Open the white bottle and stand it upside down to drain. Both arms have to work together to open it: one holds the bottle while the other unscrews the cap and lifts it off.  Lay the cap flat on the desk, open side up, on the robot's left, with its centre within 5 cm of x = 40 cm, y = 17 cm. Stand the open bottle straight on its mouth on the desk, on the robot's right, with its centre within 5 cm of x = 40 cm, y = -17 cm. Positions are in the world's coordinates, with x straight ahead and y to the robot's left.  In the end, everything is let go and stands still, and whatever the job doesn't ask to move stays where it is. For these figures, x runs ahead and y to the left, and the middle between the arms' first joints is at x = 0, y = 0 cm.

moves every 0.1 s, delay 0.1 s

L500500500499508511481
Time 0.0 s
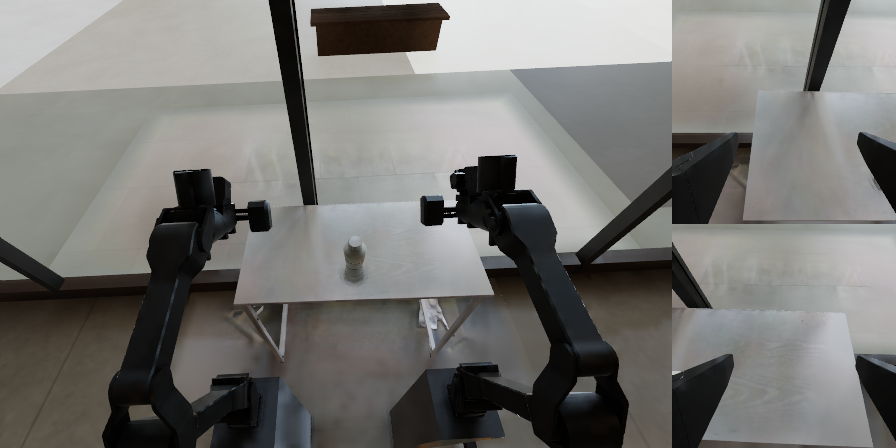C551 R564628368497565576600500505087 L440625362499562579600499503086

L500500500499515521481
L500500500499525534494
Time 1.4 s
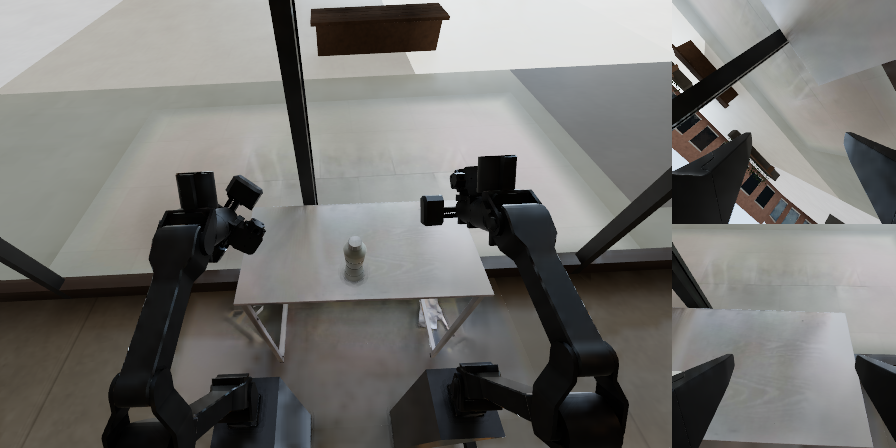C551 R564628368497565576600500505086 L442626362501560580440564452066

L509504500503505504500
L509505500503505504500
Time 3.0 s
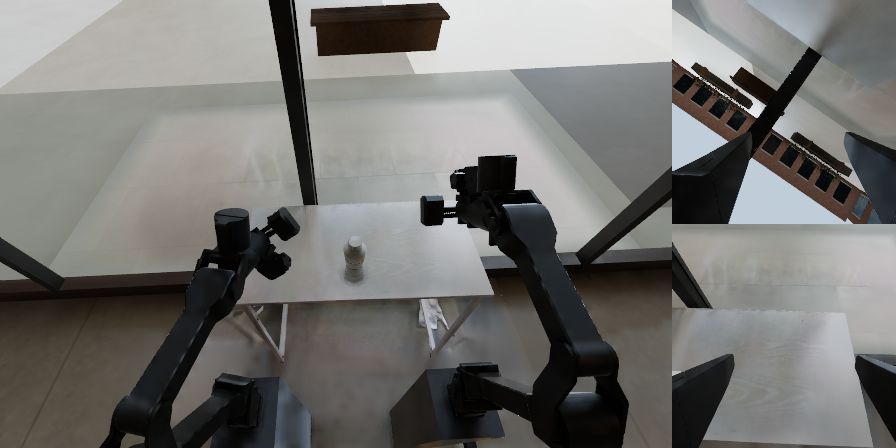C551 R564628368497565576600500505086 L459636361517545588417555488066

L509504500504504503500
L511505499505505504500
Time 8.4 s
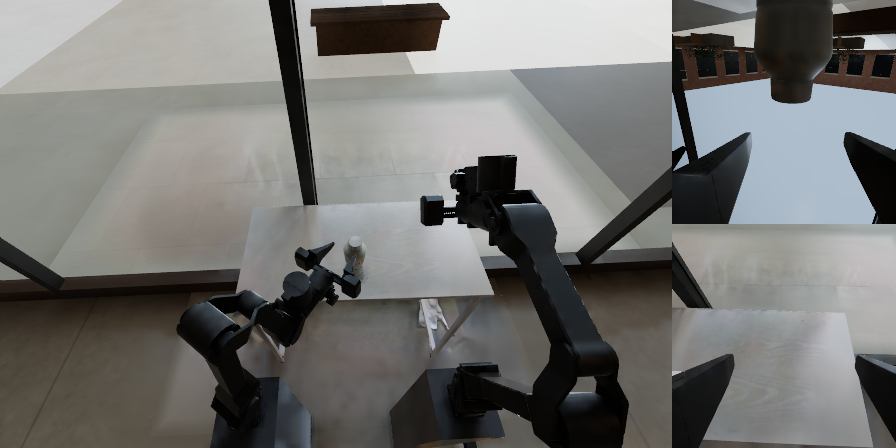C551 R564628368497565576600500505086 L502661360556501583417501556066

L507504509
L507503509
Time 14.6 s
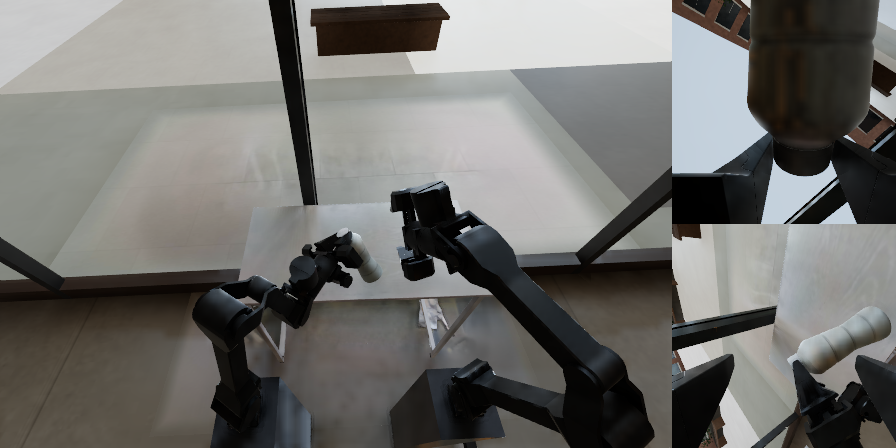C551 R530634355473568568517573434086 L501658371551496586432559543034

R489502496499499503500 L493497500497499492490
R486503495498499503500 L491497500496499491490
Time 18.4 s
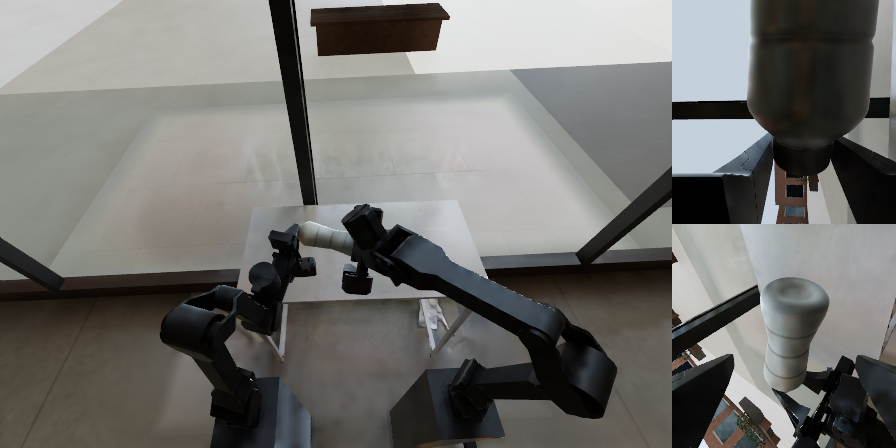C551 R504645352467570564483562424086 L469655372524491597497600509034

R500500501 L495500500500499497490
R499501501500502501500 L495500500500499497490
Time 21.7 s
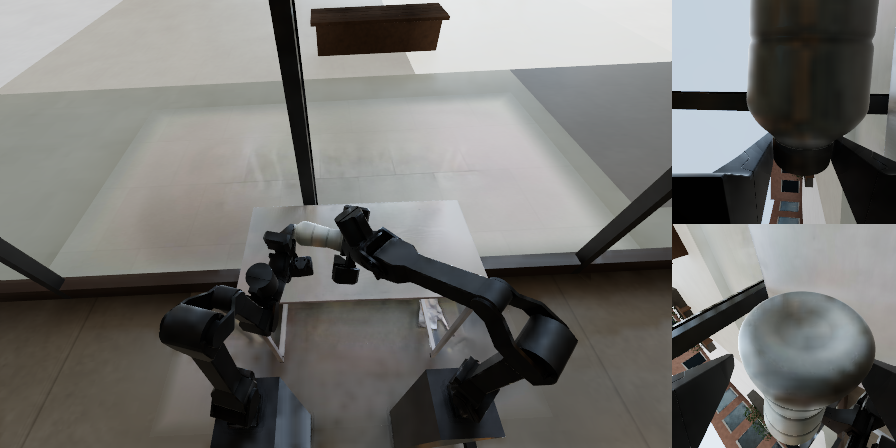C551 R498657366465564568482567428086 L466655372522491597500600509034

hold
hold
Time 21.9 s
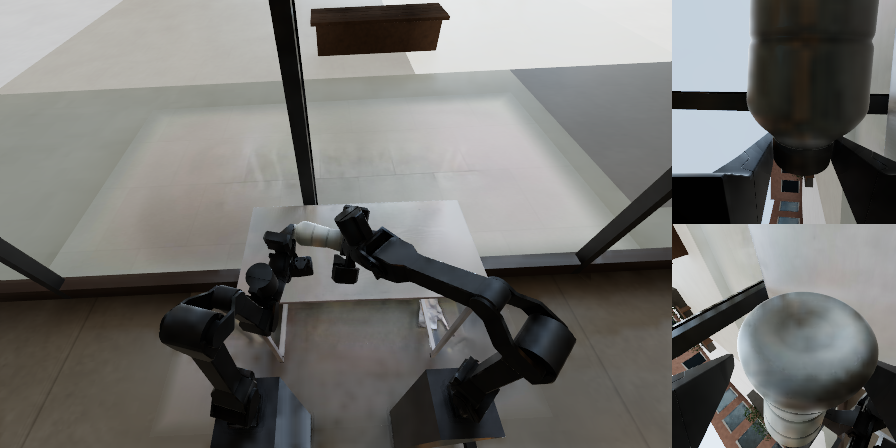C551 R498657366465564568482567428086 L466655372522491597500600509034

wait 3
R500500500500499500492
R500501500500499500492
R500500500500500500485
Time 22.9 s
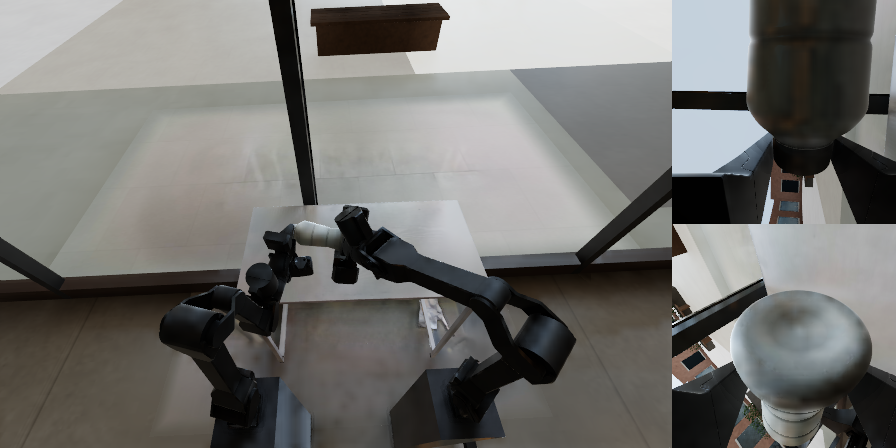C551 R497657366464564568482567428057 L466655372522491597501600509034

R501499501500500500485
R500500500500500500485
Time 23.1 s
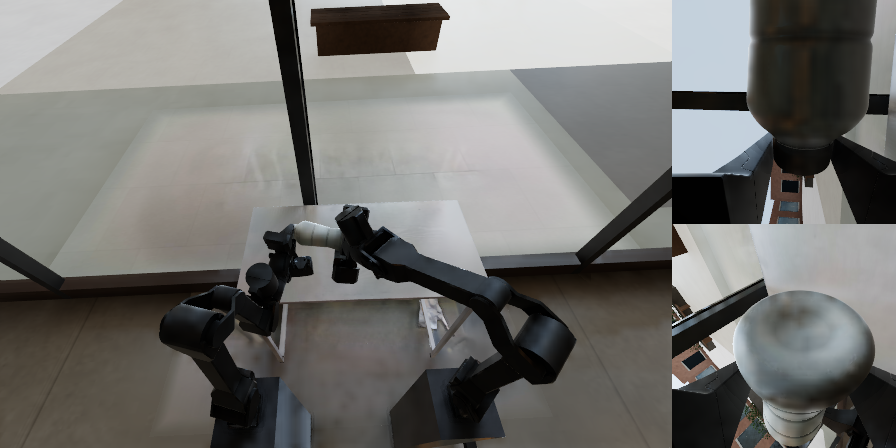C551 R498657366464564568482567428056 L466655372522491597501600509034

R500500500500500500492
R500501500500500500492
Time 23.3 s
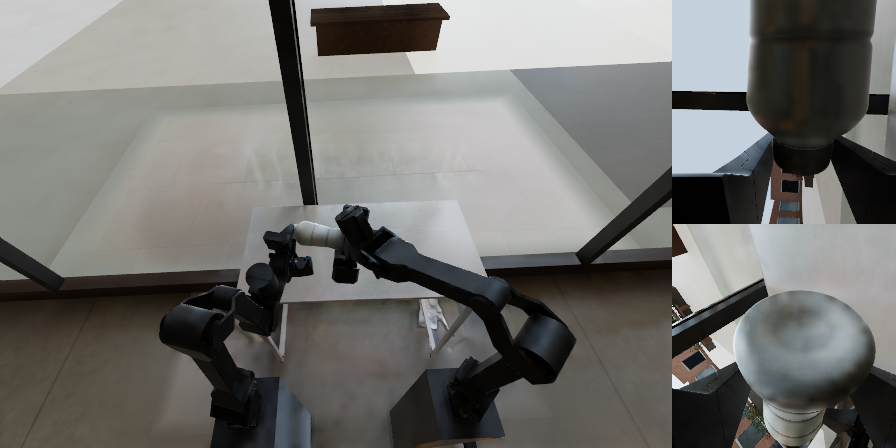C551 R498657366464564568482567428055 L466655372522491597501600509034

R500500500500500500492 L500500500495500500490
L500501500490500501490
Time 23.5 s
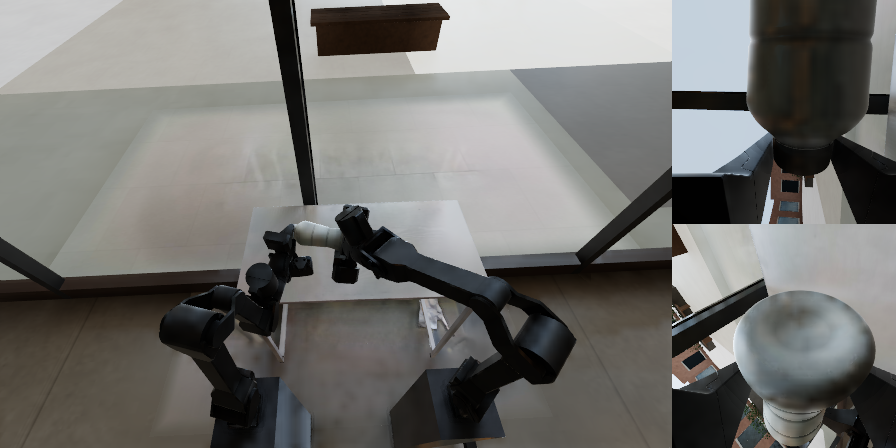C551 R497657366464564568482567428055 L466655372522492597500600508034

L501500500485500503490
L501501500482500504490
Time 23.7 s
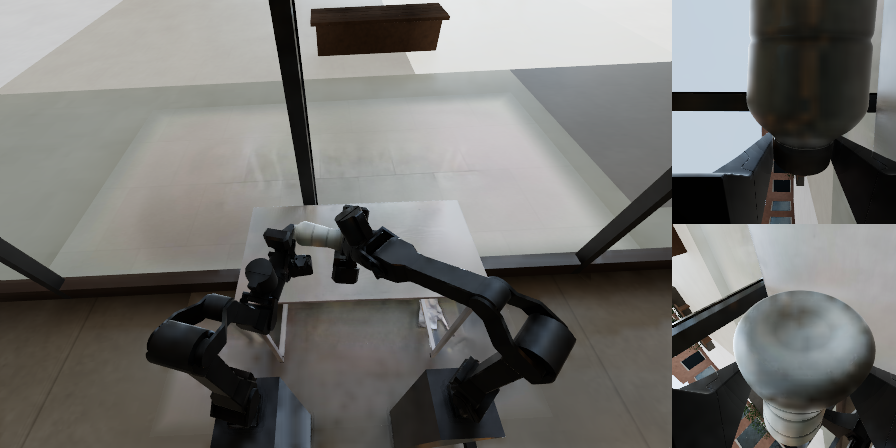C551 R497657366464564568482567428055 L466655372522500598499600500034

L500501500481500505490
L500501500481500505490
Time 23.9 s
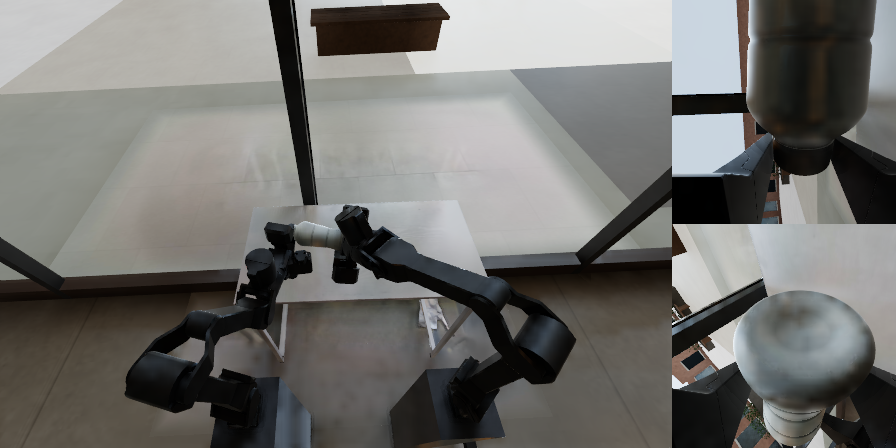C551 R497657366464564568482567428055 L466656372521517596495599484034

L500501500481500505490
L501501499480500505490
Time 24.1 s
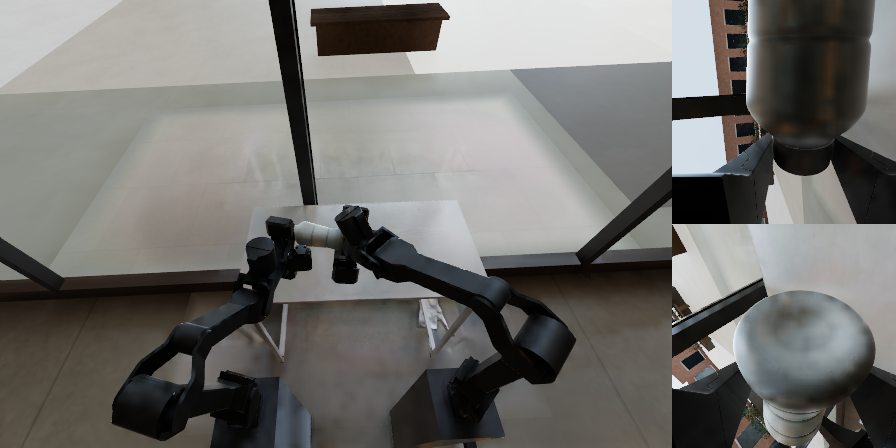C551 R497657366464564568482567428055 L466656372520530593492595471034

L500501499480500505490
L500501499481501505490
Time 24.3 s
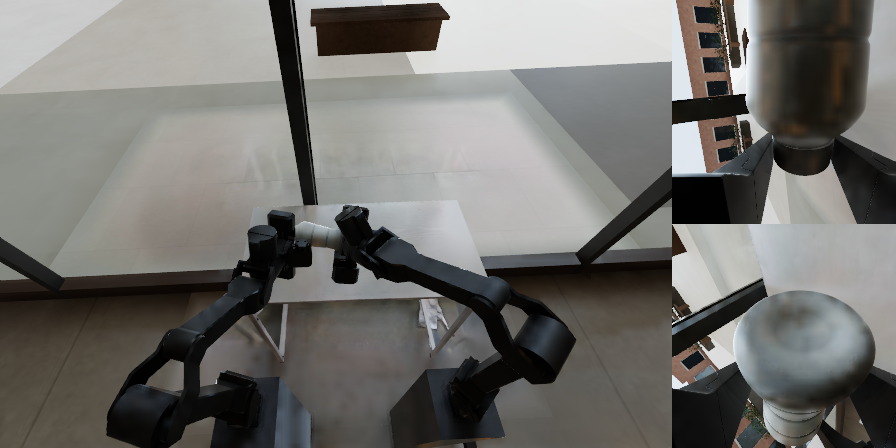C551 R497657366464564568482567428055 L466656372519540589489591461034

L500501499481500504490
L500502498480500504490
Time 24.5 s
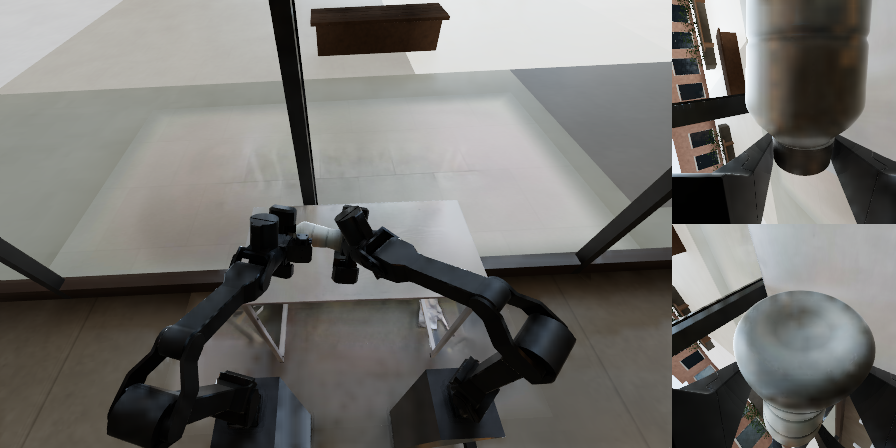C551 R497657366464564568483567428055 L466656372517555581485583447034

L500502498480500505490
L500501498481500505490
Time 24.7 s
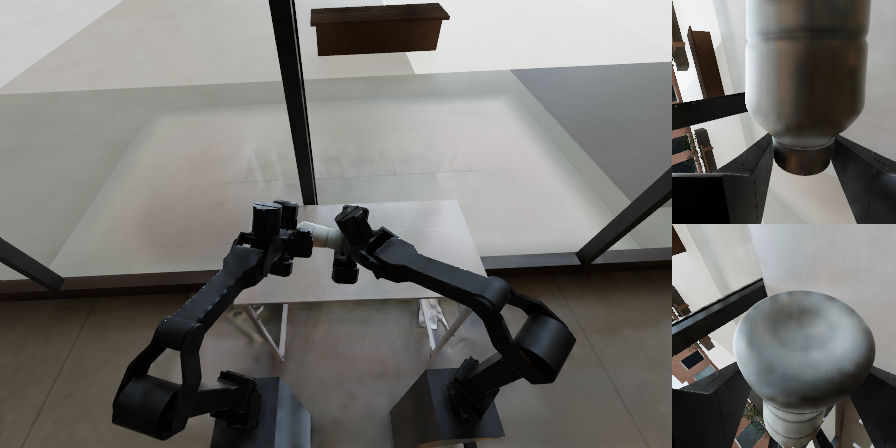C551 R497657366464564568483567428055 L466656371515567573483574436034

L501501498481501505490
L500501499480501505490
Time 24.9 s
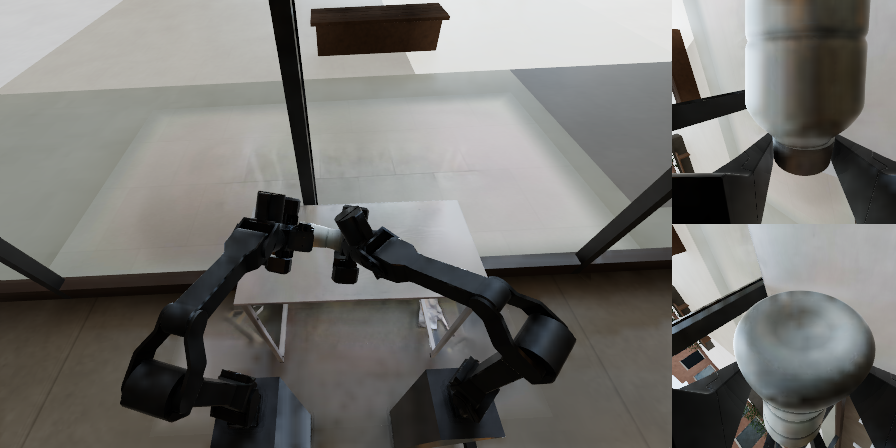C551 R497657366464564568483567428055 L466656371512576564480565426034

L500501498480500504490
L500501498480500505490
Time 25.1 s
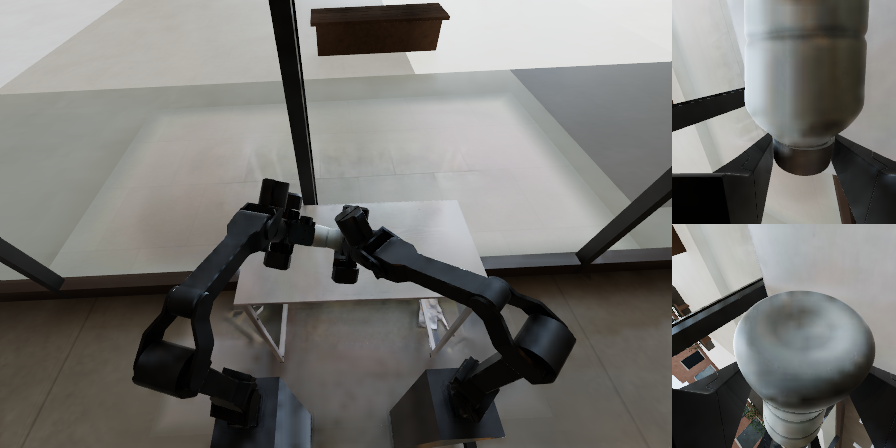C551 R497657366464564568482567428055 L466656371510585552478553418034

L500501498481500505490
L501501497480501505490
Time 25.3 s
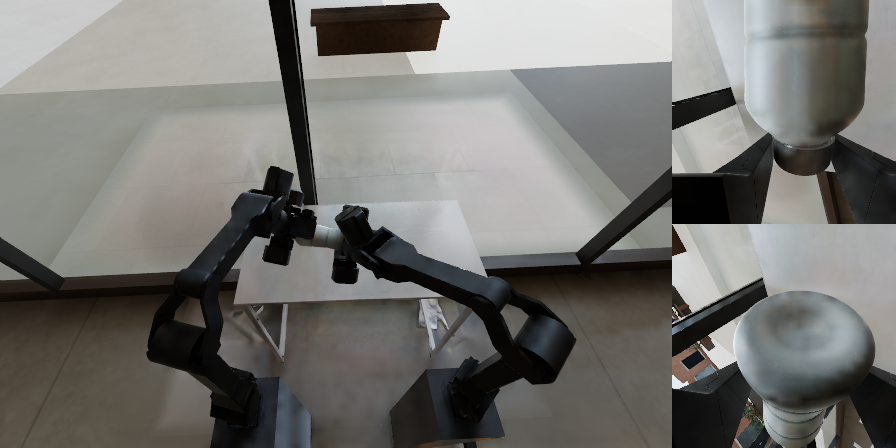C551 R497657366464564568482567428055 L465656371506591541477541412034

L501501497480501504490
L500500498480500504490
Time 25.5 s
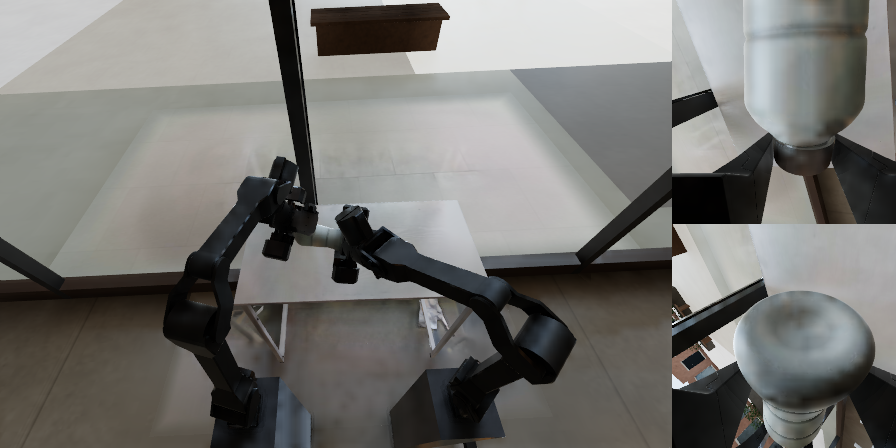C551 R497657366464564568482567428055 L465656371503596528475528407034

L501500497482500504490
L501500497484501504490
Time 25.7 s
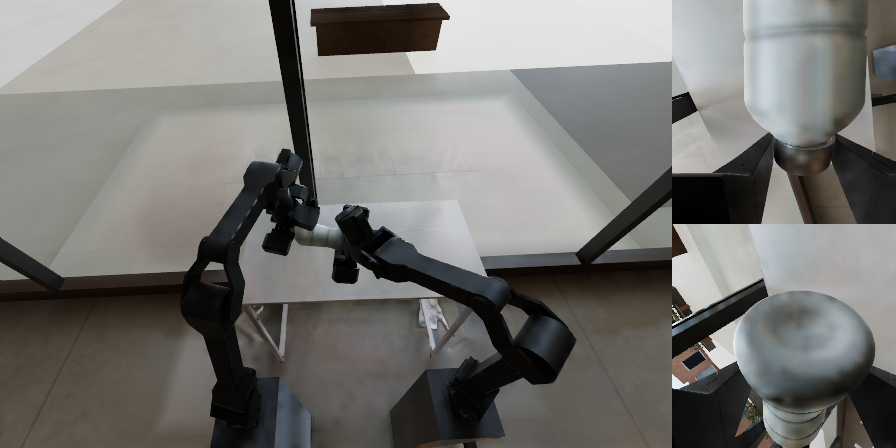C551 R498657366464564568482567428055 L465656371500599515475515404034

L497500499490501502490
L495500500497501501490
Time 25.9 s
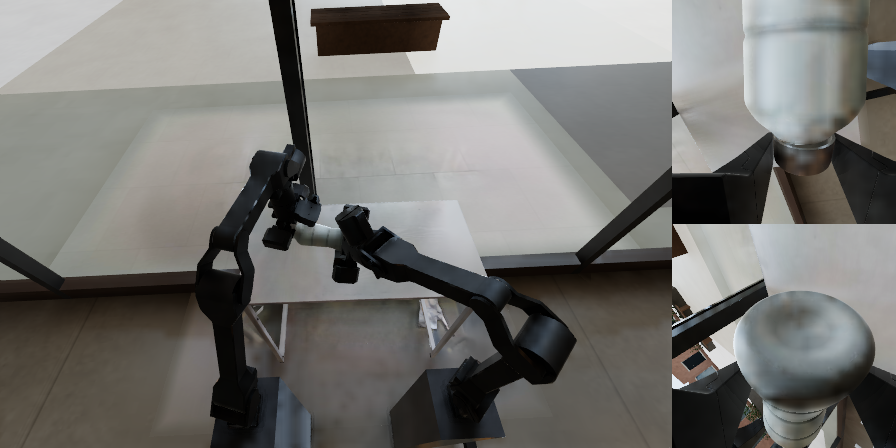C551 R497657366464564568482567428055 L465656370498600507475506403034

L495500500
L496500501
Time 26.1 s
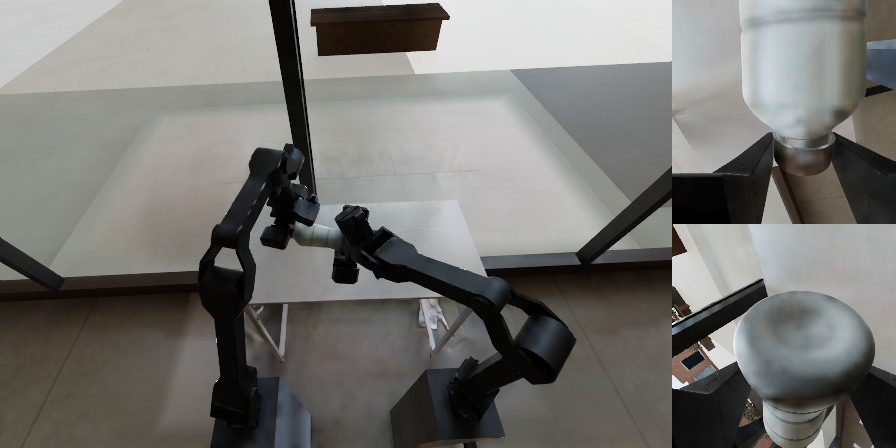C551 R497657366464564568482567428055 L464657371498600507474506404034

L494500501
L494500502
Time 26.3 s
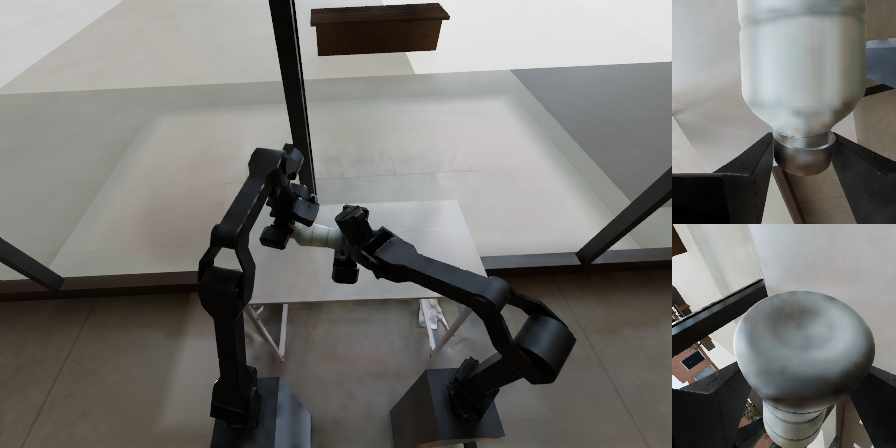C551 R497657366464564568482567428055 L463656371498600507473506404034

L495500501
L495500501
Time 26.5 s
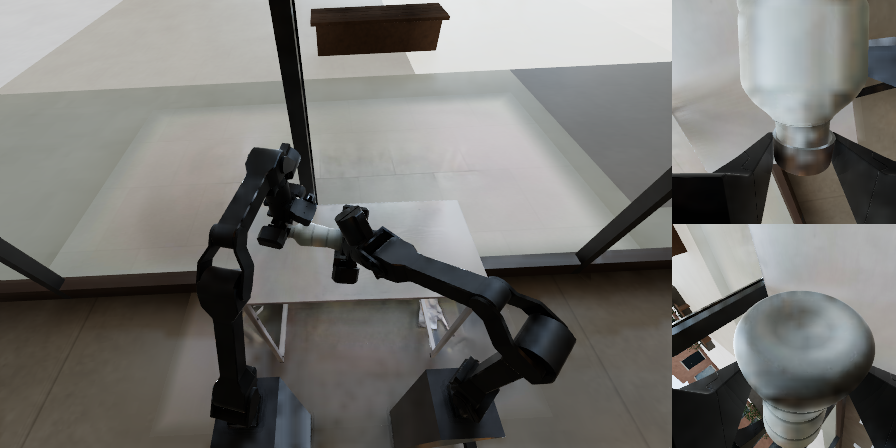C551 R497657366464564568482567428055 L462656371498600507474506404034

L495500501
L497500501
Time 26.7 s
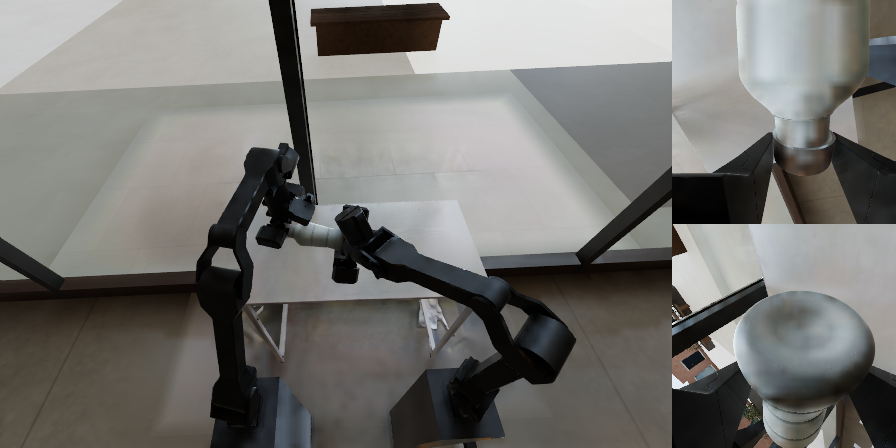C551 R497657366464564568482567428055 L461656371498600507473506404034

L497500500
L497500501
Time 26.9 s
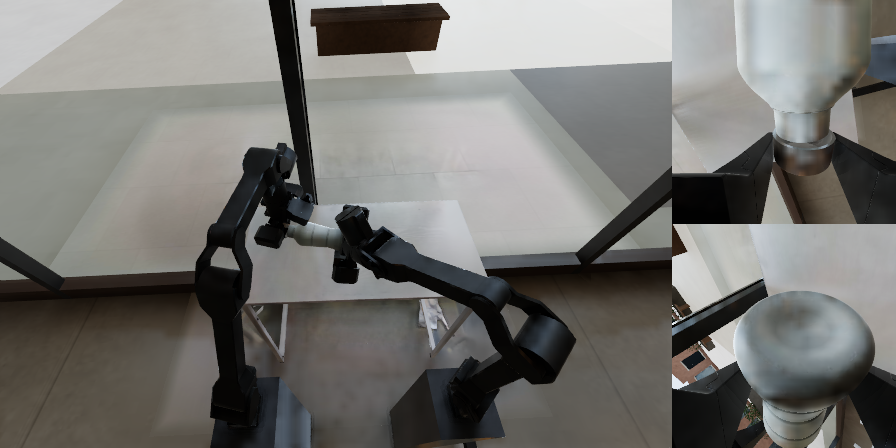C551 R497657366464564568482567428055 L460657371498600507474506404034

L496500501
L495500501
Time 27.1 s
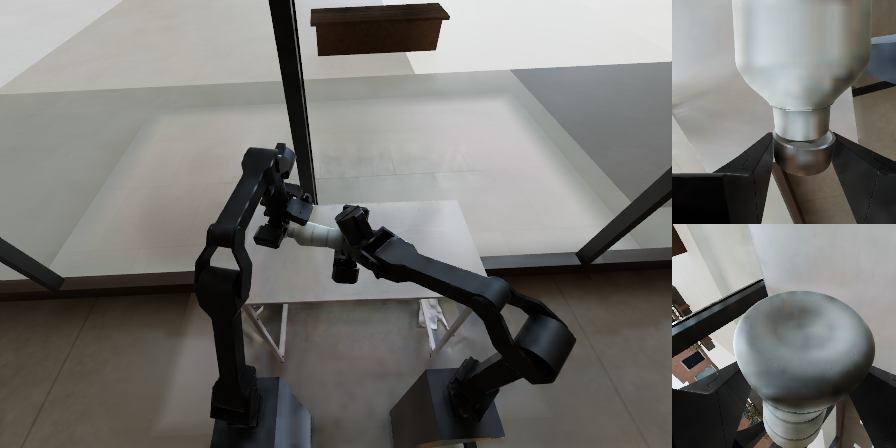C551 R497657366464564568482567428055 L460657371498600507473506404034

L495499501
L496500501
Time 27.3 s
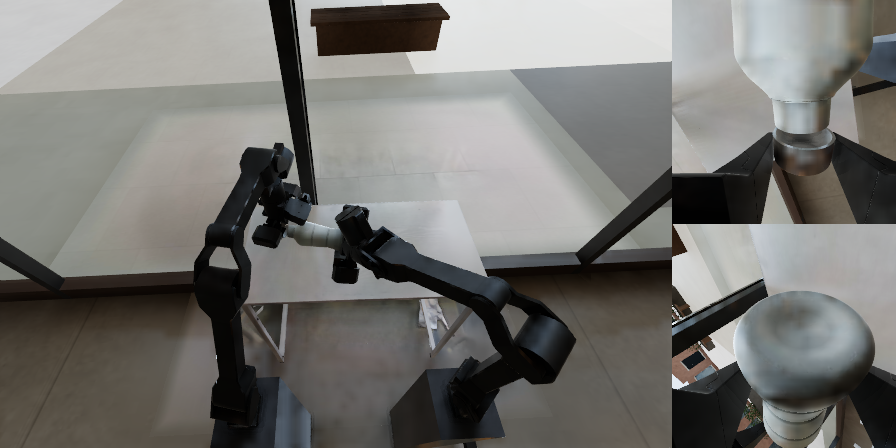C551 R497657366464564568482567428055 L459657372498600507473506404034

L496499502
L497499501
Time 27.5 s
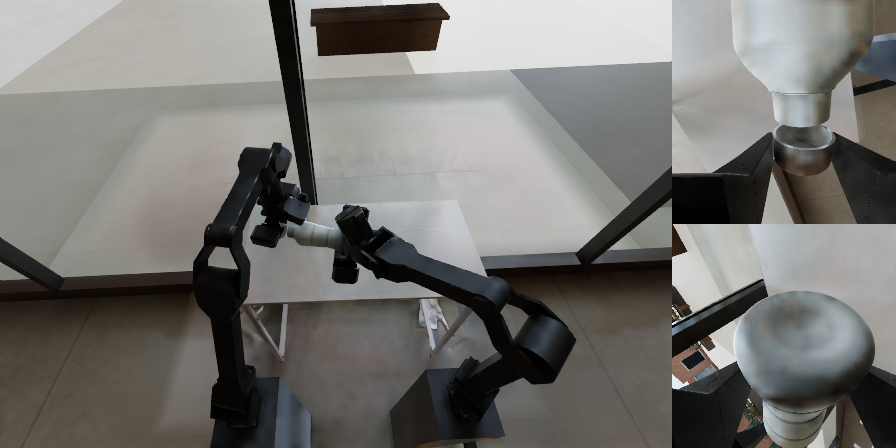C551 R497657366464564568482567428055 L458657372498600507473506404034

hold
hold
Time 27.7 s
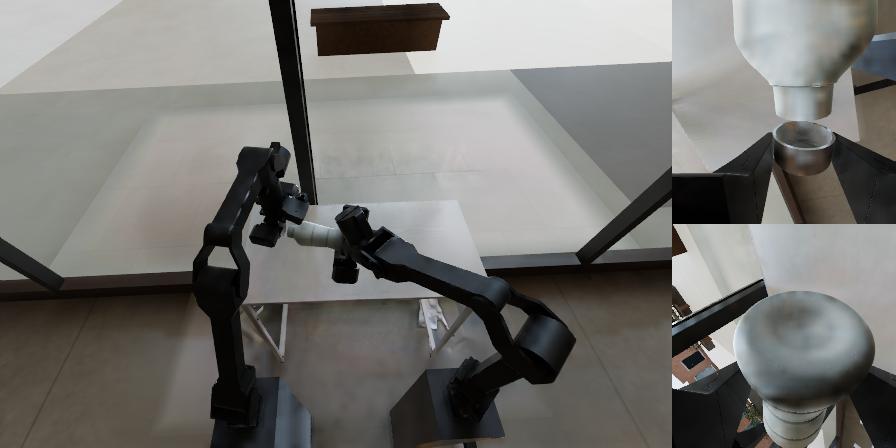C551 R497657366464564568482567428055 L457656372498600507474506404034

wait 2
R506500501502499497490 L500502501502497499490
R512500503504497495490 L500505501504494498490
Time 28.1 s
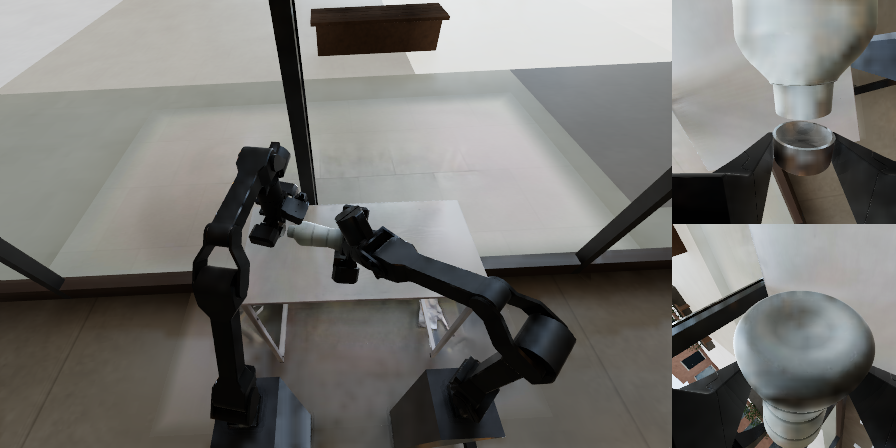C551 R498657366464564568483567428055 L457657372498600507474506404034

R510500503503497496490 L501504500503495499490
R510501502503497495490 L500504500503494499490
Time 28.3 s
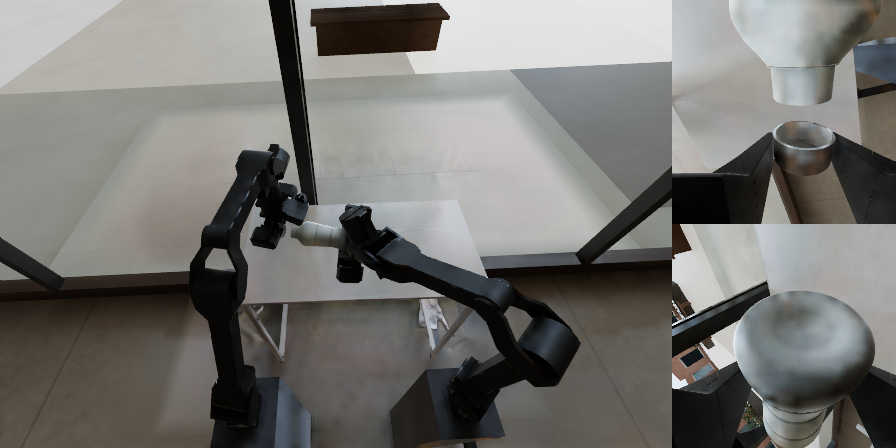C551 R501657367466563570488570430055 L458658373499599510479510403034

R512500502504496494490 L500504501505493498490
R514501503505495492490 L500506501506492498490
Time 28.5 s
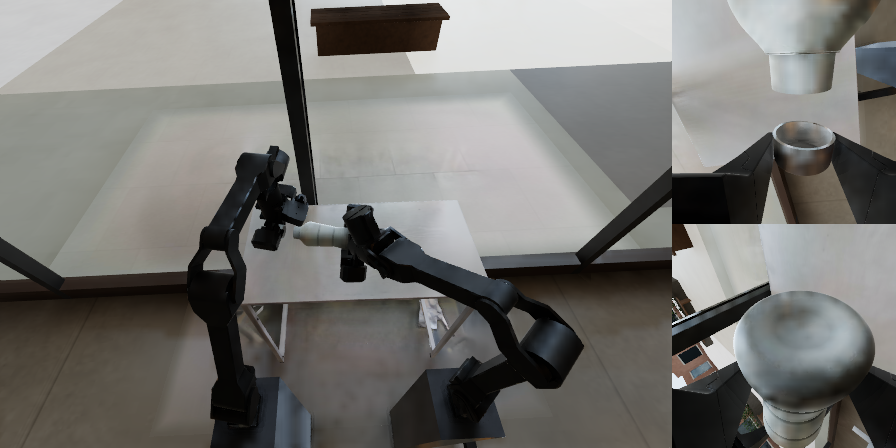C551 R503657367466563570492572431055 L458659372499599512483512402034

R514500504505496492490 L500506502505492498490
R509500502503497495490 L500503501503495498490
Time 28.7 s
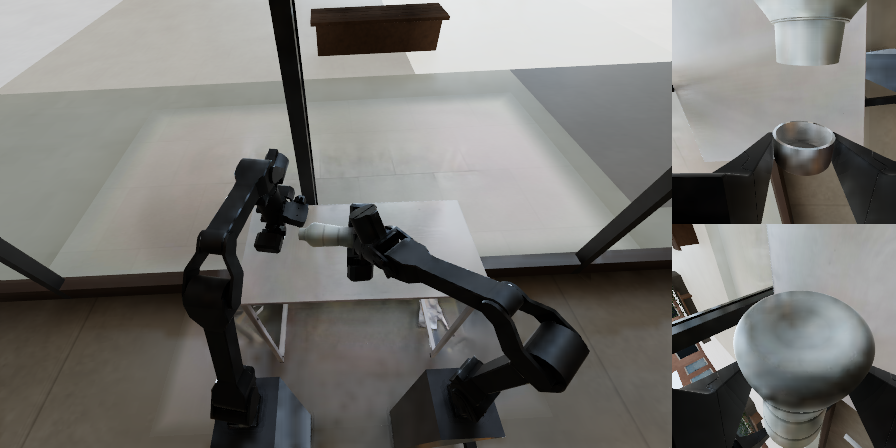C551 R506657368467562571498575434055 L458660373500599516489516402034

R509501502503497495490 L500503500504495498490
R512501503504496494490 L500505501505493498490
